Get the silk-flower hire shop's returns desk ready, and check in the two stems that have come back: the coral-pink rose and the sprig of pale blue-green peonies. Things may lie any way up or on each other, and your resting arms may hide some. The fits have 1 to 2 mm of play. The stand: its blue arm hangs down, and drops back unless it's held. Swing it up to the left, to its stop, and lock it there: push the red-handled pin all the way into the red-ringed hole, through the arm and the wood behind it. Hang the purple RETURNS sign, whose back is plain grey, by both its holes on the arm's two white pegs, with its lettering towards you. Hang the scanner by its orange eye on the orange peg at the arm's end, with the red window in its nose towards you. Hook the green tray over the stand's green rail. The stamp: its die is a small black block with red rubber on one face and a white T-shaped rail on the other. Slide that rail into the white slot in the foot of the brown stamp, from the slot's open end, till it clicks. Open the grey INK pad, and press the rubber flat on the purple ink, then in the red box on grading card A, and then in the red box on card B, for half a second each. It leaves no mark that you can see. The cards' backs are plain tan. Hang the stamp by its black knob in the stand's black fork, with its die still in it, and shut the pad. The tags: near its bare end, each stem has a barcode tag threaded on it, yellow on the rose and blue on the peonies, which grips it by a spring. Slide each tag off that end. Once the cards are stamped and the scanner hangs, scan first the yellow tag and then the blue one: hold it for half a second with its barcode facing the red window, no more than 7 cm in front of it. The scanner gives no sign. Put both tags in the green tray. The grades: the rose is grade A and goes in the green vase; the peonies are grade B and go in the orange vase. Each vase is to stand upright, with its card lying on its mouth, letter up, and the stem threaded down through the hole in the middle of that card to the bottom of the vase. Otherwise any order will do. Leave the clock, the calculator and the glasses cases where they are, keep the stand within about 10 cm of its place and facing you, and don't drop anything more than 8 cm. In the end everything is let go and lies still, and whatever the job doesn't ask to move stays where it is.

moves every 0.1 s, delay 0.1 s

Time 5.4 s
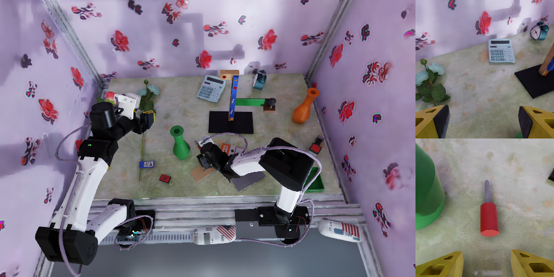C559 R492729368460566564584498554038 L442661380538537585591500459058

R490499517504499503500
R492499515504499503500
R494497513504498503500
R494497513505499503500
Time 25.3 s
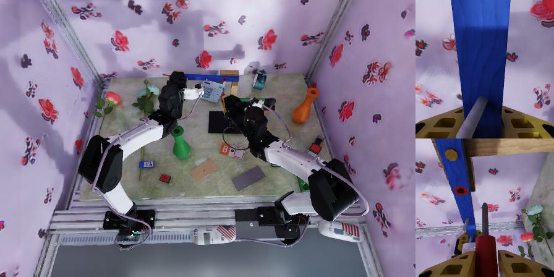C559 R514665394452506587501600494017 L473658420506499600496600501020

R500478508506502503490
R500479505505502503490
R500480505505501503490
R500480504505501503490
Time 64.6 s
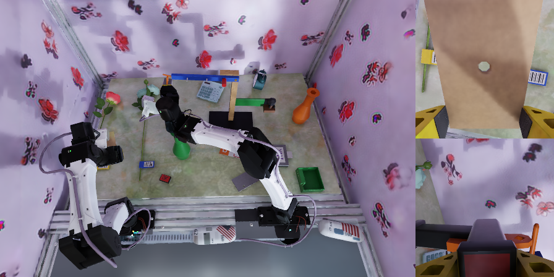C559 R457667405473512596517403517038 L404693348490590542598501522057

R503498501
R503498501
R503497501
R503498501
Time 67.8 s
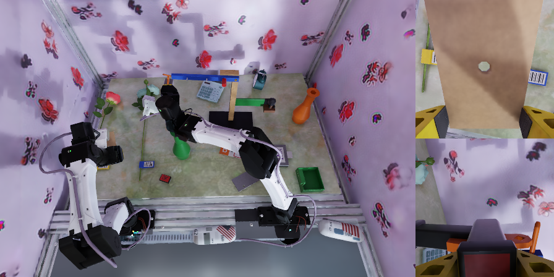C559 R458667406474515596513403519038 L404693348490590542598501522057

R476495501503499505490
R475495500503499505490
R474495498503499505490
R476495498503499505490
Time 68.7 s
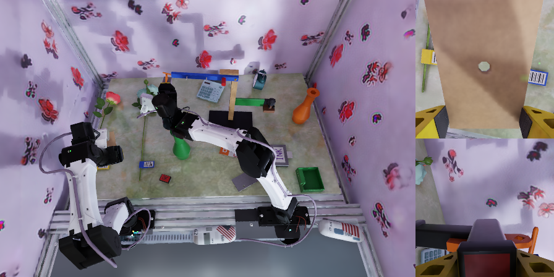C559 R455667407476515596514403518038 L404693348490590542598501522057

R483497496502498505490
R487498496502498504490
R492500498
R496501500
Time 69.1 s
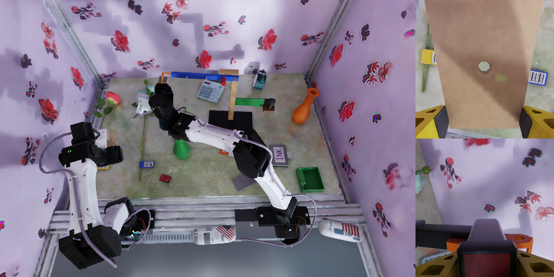C559 R451663406473509596520403515038 L404693348490590542598501522057

R500510502498500497490
R501527501495500492490
R500531501494500490490
R500531501494500490490
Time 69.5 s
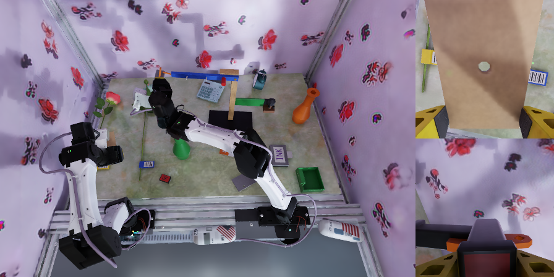C559 R451658406473504596526404511038 L404693348490590542598501522057

R500530500494500490490
R500529500494500491490
R499525500495499492490
R499519500496499495490
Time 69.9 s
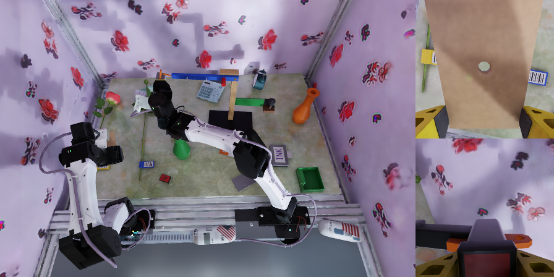C559 R451663406474509596520403514038 L404693348490590542598501522057

R499510500498499497490
R499502499
R499497500
R499496500
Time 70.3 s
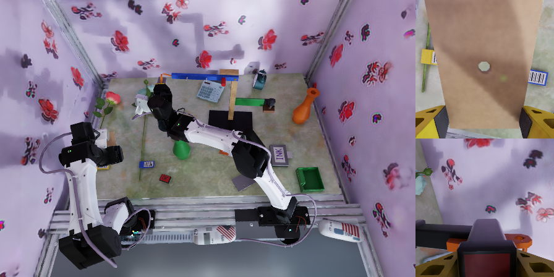C559 R451667406474512596516403517038 L404693348490590542598501522057

R499496499
R499496499
R499496499
R499496500
R499495500
R499495500
R500495499
R500495500
R500496500
R500494501501501502490
R499493503
R499491505501502503490
R497489506501502503490
R496488507501502503490
R497491508501503502490
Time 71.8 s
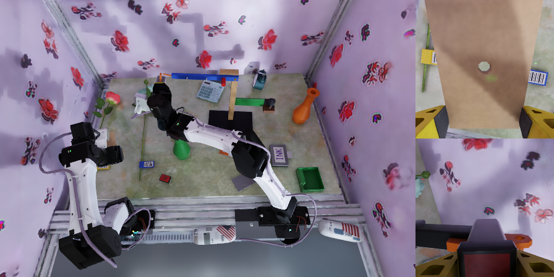C559 R450663407473510596519403515038 L404693348490590542598501522057

R499497508
R500500509499503499490
R501503508499503499490
R502503507499503499490
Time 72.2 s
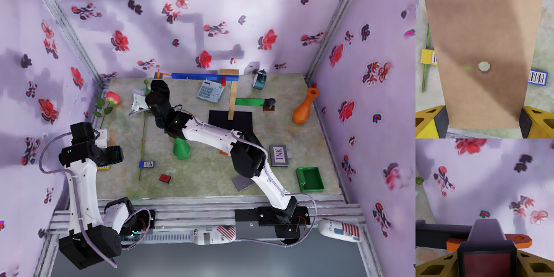C559 R448661408473508596521403514038 L404693348490590542598501522057

R503503506499503499490
R503502505499503499490
R503502505499503499490
R503502505499503499490
R504502505499503499490
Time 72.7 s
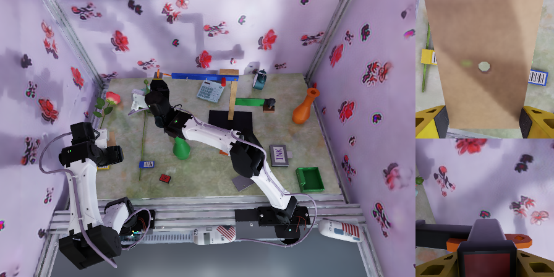C559 R448662408474509596521403515038 L404693348490590542598501522057

R504502503
R503502502
hold
hold
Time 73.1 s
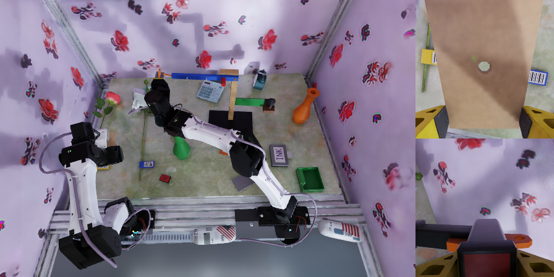C559 R449662409476510597520403515038 L404693348490590542598501522057

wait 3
R500500500
R501501500
R502501500
R503502500
R503502500
R503502500
R503502500
R503503500
R503501499
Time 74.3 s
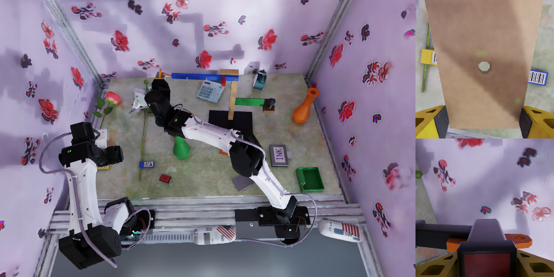C559 R450664410477511597519403515038 L404693348490590542598501522057

R502496499
R502490498
R502487498502500503490
R503489498
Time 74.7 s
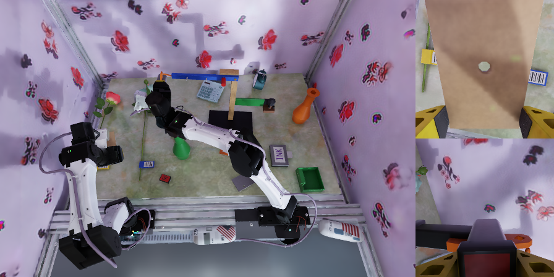C559 R450666410477511597518403516038 L404693348490590542598501522057

R504489498
R505491498
R506489498
R506488498
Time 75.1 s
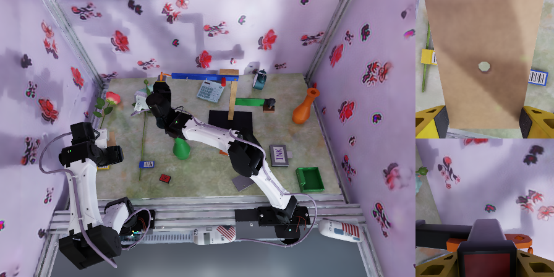C559 R450668410477512597518403516038 L404693348490590542598501522057

R507485497
R507483497
R507483497
R506483497
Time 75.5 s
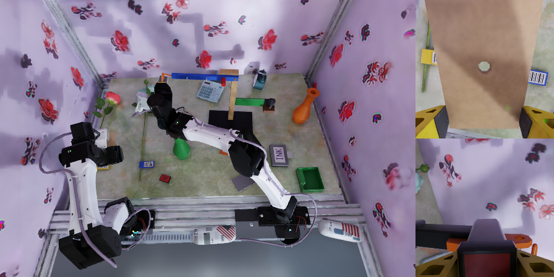C559 R451668410477512597518403516038 L404693348490590542598501522057

R505485497
R505485498
R504484498
R504483498
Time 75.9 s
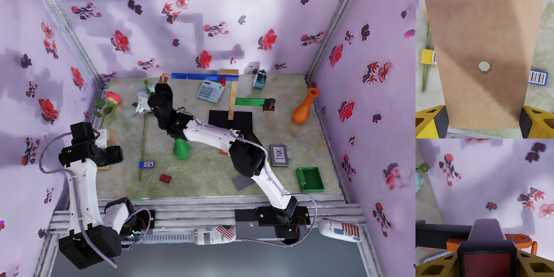C559 R452668410477512597518403516038 L404693348490590542598501522057

R504483498
R504485498
R502490499
R502492499
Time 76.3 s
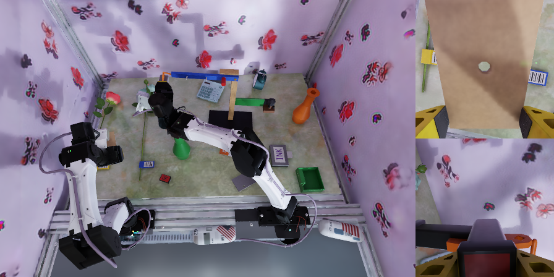C559 R452666409477511597519403516038 L404693348490590542598501522057

R502492499
R502492500
R501492500
R501492500
R501492500
R501493500
R501493500
R501493500
R501493500
R501493500
R501493500
R501493500
R503494500
R505495500
R508496499
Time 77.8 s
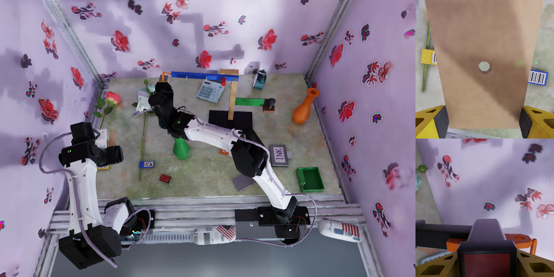C559 R452666409476512596518403516038 L404693348490590542598501522057

R510497499
R512498499
R513499501
R513500503502502502490
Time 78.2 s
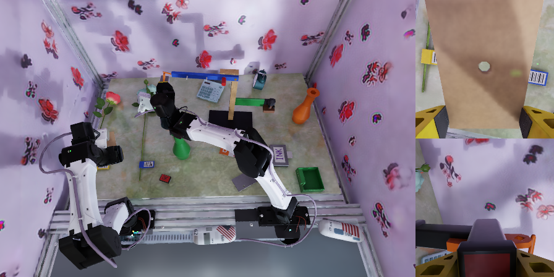C559 R454666407474513596516403518038 L404693348490590542598501522057

R513499504503503503490
R512499506503503503490
R511499506503504503490
R510498507502504503490
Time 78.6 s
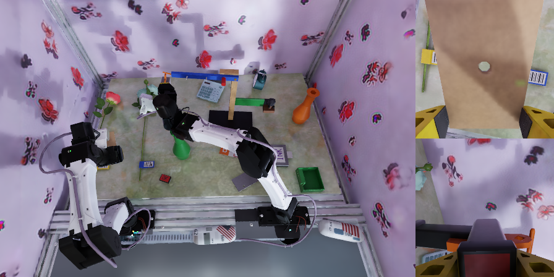C559 R455666406473513595516403518038 L404693348490590542598501522057

R510498507502504503490
R509498507502504503490
R509498507502504503490
R509499507502504503490
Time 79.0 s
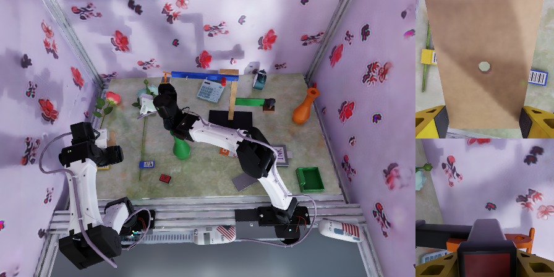C559 R456665407473512596517403517038 L404693348490590542598501522057

R507503505501503502490
R500517502498501497490
R498525502496501494490
R500500500500500500490
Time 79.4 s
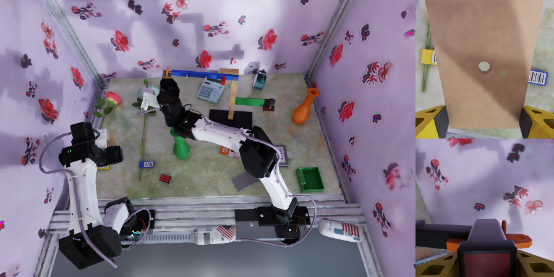C559 R457660408474506596524404513038 L404693348490590542598501522057

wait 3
R498500500
R496500500
R493499500
R491498501
R489497501
R486496501
R484496501
R482495501
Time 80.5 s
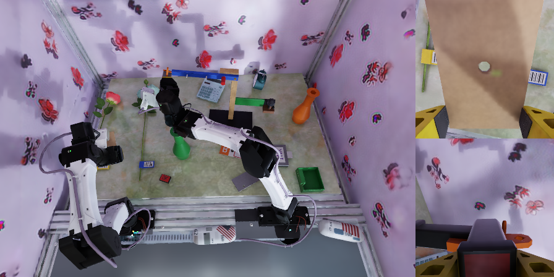C559 R457660409475508597522403513038 L404693348490590542598501522057

R480495499
R479494498502498503490
R479494497502497503490
R480494496502496503490
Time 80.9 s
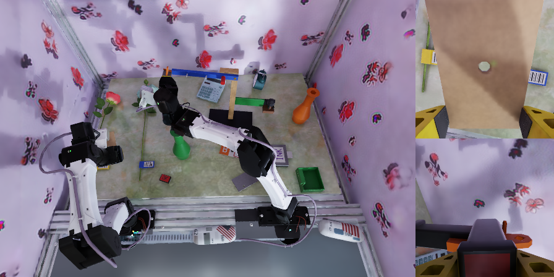C559 R457660410478508597522403513038 L404693348490590542598501522057

R480494495502496503490
R480494495502496503490
R481494495502496503490
R481494496502496503490
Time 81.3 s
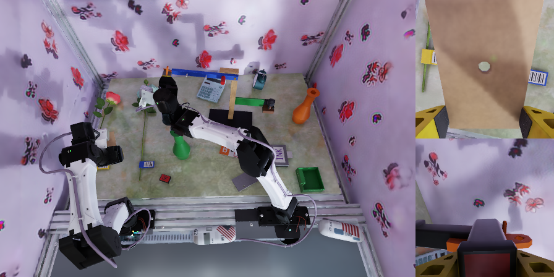C559 R457660410479508597522403512038 L404693348490590542598501522057

R484494496501495503490
R486495495501495503490
R489496495501496502490
R491497496501496502490
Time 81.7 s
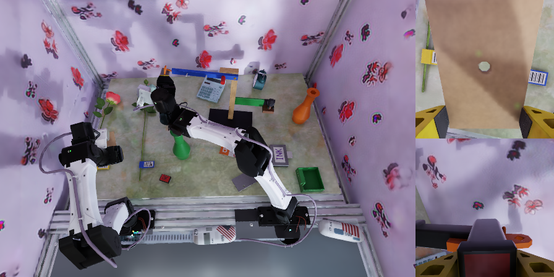C559 R454659410478507597523403512038 L404693348490590542598501522057

R493497497500497501490
R496498499
R498499500
hold
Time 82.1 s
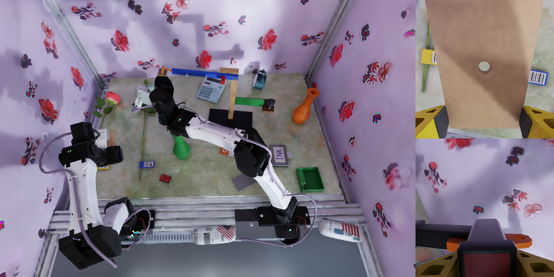C559 R453658409475506597524404512038 L404693348490590542598501522057

hold
hold
R500502503
R499503504
R499504506499502499490
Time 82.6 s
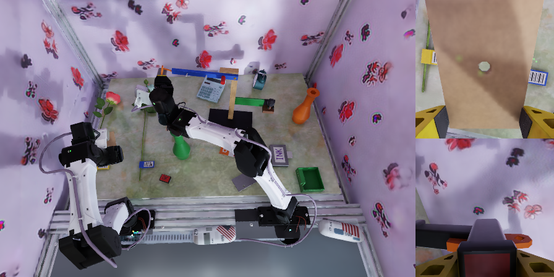C559 R452658409475506597524404512038 L404693348490590542598501522057

R499506507499502498490
R499508508498503497490
R500511509498503497490
R501513509498504496490
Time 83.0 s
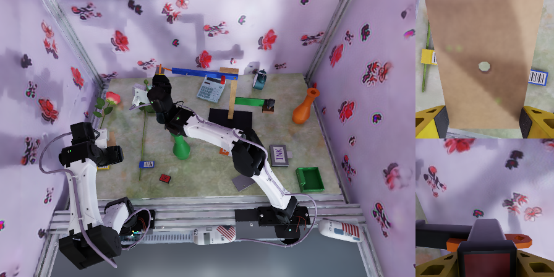C559 R450657410475505597526404512038 L404693348490590542598501522057

R503517509497505495490
R503525510495506493490
R501539512493506489490
R499553513491506486490
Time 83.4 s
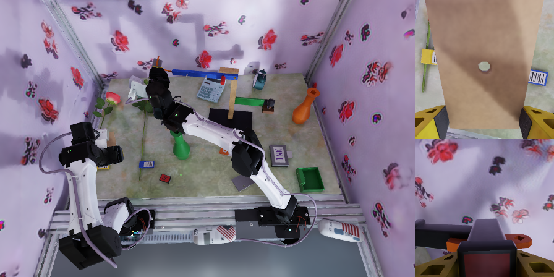C559 R449646411476498597534406506038 L404693348490590542598501522057

R498562514489506484490
R499563514488506483490
R500560513488505483490
R502556511489505484490
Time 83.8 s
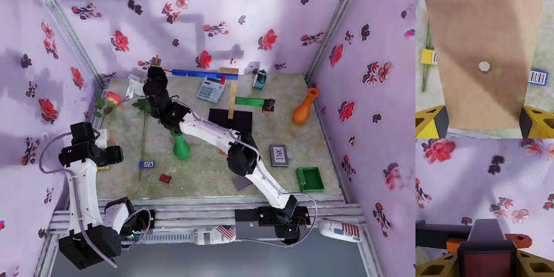C559 R447649413478499597533406506038 L404693348490590542598501522057

R504554510489504484490
R504554509490504485490
R504554509490504485490
R504554509490504485490
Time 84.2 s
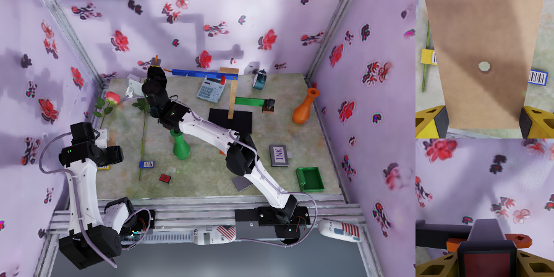C559 R447649413478499598532406506038 L404693348490590542598501522057

R504554509490504485490
R504551508490504486490
R503544505491503488490
R502532502493501490490
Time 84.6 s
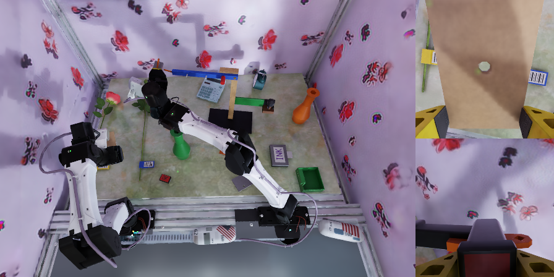C559 R448658415481506598525404510038 L404693348490590542598501522057

R501519499496500494490
R501508499498500497490
hold
R500493499
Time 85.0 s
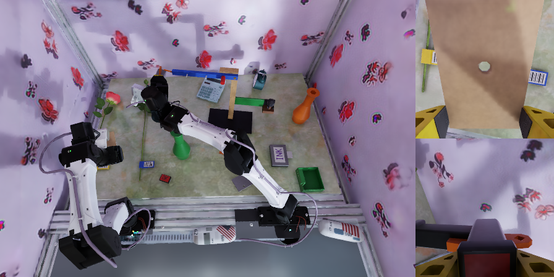C559 R448665415482511598519403515038 L404693348490590542598501522057

R500493499
R500492499
R500492499
R500493499
R500493499
R500493499
R500493499
R500493499
R500493499
R500493500
R500493500
R500493500
R500494499
R500496500
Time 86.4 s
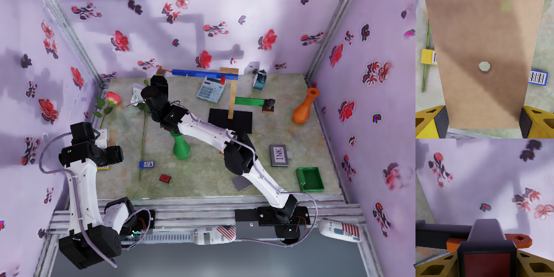C559 R449664415482511598520403514038 L404693348490590542598501522057

R500498500
R501497500
R501498500
R502497500
R503497500
R504498500
R505498500
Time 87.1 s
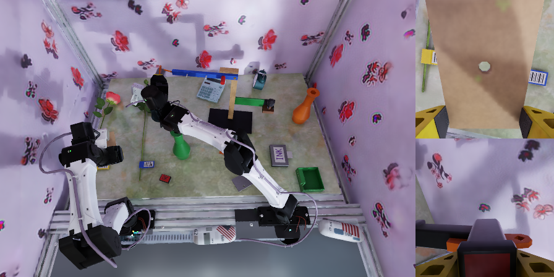C559 R448663415482510598520403514038 L404693348490590542598501522057

R506499500
R506499500
R506498499
R506495500
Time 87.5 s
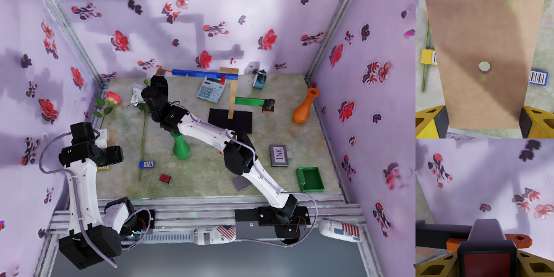C559 R448664415482510598520403514038 L404693348490590542598501522057

R506495500
R507495499
R506494499
R505492499
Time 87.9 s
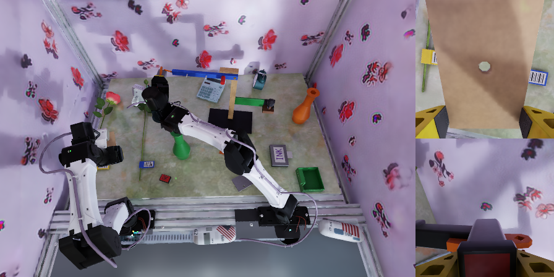C559 R450665416483511598519403515038 L404693348490590542598501522057

R503492499
R502496499
R501502499
R500506500
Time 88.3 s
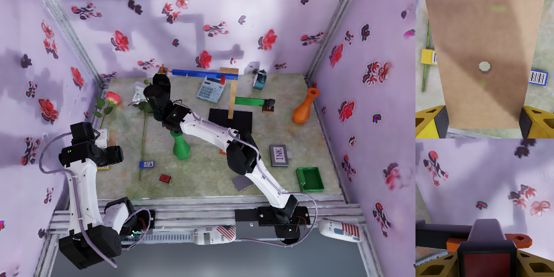C559 R451661415483510598521403513038 L404693348490590542598501522057

R500507500
R501506500
R501506500
R502505500
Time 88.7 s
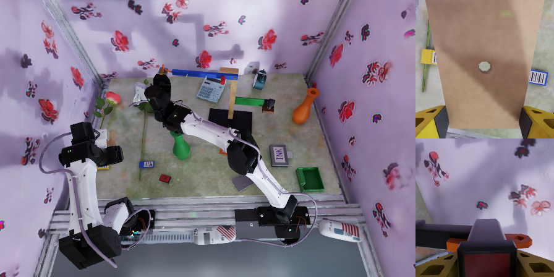C559 R451662415482510598521403513038 L404693348490590542598501522057

R503505500
R504506500
R504505501
R504505501
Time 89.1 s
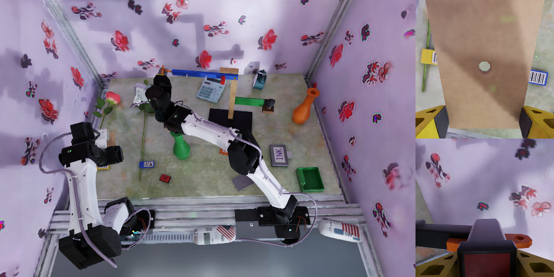C559 R451662414480510598522403514038 L404693348490590542598501522057

R504505502500502498490
R504505502500502498490
R504505502499503498490
R504504502499503498490
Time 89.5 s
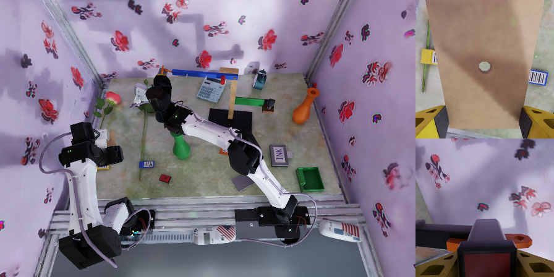C559 R451662414480509598522403513038 L404693348490590542598501522057

R504504502499502498490
R504504502499502498490
R504504502499502498490
R504504502499502498490
R504504502499502498490
R503504502499502498490
R503504501
R502503501
R500501501500501499490
R498499501
R496498501
R495497501501501501490
